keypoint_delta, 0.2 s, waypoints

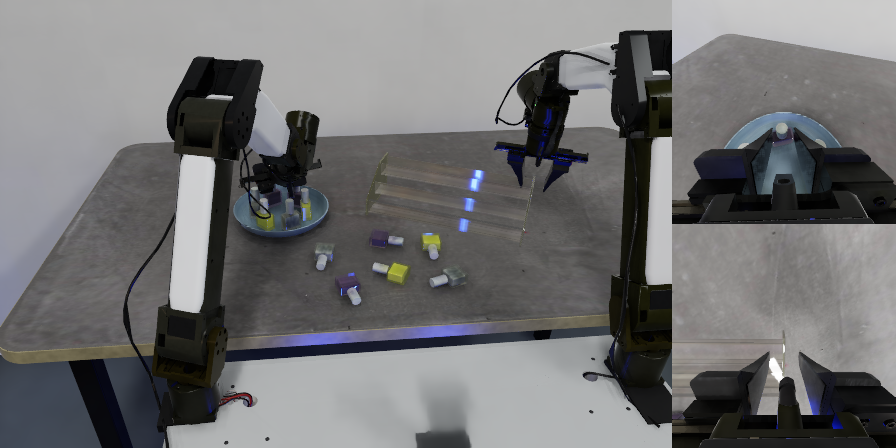R 390 499 933, 7 98 17, 92 0 -38, 39. L -133 518 984, -33 62 71, 91 0 42, 28. Camera 581, 0 53 85, 100 1 0

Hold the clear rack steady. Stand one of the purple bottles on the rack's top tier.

R500500500504500498495500502 L496503506494498498502498501
